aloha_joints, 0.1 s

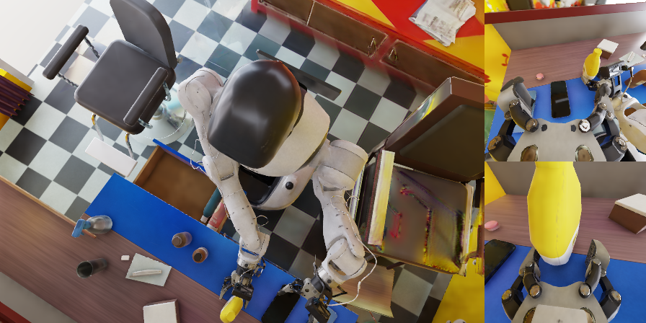R joints -49 -114 36 -42 -69 44 -2, 564 186 921, 97 17 -17, 17 -98 0, 92. L joints 85 -85 -124 -128 51 -32 -63, 452 348 1082, 93 -25 -26, -25 -97 1, 120. Camera 284 68 2112, -17 -10 -98, -49 87 0
[1.476, -1.490, -2.156, -2.236, 0.882, -0.557, -1.093, 1.00, -0.853, -1.994, 0.628, -0.742, -1.196, 0.763, -0.033, 0.77]

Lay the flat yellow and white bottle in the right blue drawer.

[1.476, -1.490, -2.156, -2.236, 0.882, -0.557, -1.093, 1.00, -0.855, -1.985, 0.624, -0.755, -1.197, 0.756, -0.025, 0.43]
